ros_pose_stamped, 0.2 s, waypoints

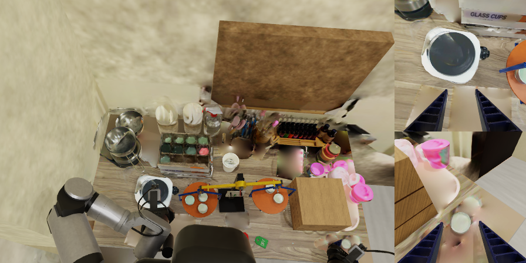R 235 -614 41, 66 -56 -50, -64 -76 0, 58. L 311 154 132, 57 8 -82, 14 -99 0, 46. Camera 31 14 1301, 48 1 -88, 7 -100 2
right_pose: {position: {x: 0.2352, y: -0.6137, z: 0.0406}, orientation: {x: 0.813, y: -0.298, z: 0.471, w: 0.170}}
right_gripper: {position: 0.0579}
left_pose: {position: {x: 0.3108, y: 0.1544, z: 0.1316}, orientation: {x: -0.951, y: -0.067, z: -0.302, w: 0.022}}
left_gripper: {position: 0.0457}

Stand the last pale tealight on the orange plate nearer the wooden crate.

right_pose: {position: {x: 0.2403, y: -0.6173, z: 0.0308}, orientation: {x: 0.814, y: -0.297, z: 0.470, w: 0.168}}
right_gripper: {position: 0.0589}
left_pose: {position: {x: 0.3106, y: 0.1544, z: 0.1313}, orientation: {x: -0.951, y: -0.067, z: -0.302, w: 0.022}}
left_gripper: {position: 0.0459}
